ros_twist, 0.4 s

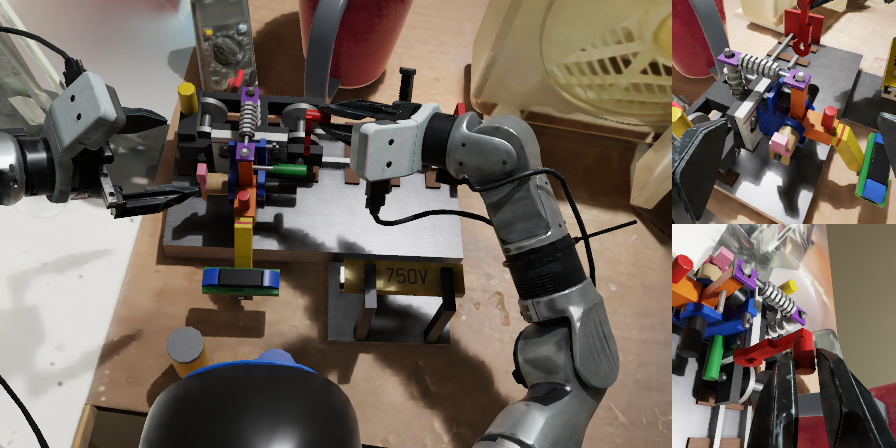R 388 -60 192, 44 84 -32, 63 -3 77, 12. L 347 90 184, 34 -86 -37, -93 -37 0, 81. Camera -3 -2 716, 46 -10 -88, -5 -99 9

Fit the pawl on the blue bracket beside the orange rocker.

right_twist: {linear: {x: 0.000, y: 0.006, z: -0.001}, angular: {x: 0.01, y: 0.02, z: 0.00}}
right_gripper: {position: 0.000}
left_twist: {linear: {x: 0.000, y: 0.000, z: 0.000}, angular: {x: 0.00, y: 0.00, z: 0.00}}
left_gripper: {position: 0.082}
